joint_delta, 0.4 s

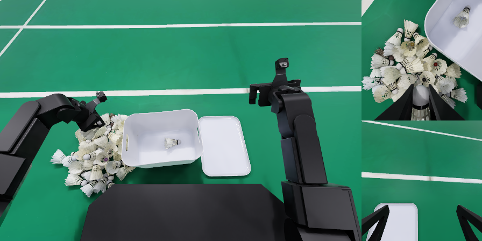R joints -7 11 -1 -100 -1 1 51, 601 -281 369, 83 -11 -54, -2 -98 17, 99. L joints 17 -37 -14 71 32 -49 -61, 531 336 243, 22 -25 -94, -74 -67 0, 21. Torso joints 307. Base. Camera 219 24 798, 50 0 -86, 0 -100 0

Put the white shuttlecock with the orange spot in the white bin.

L497508492538480512487499 B500500500
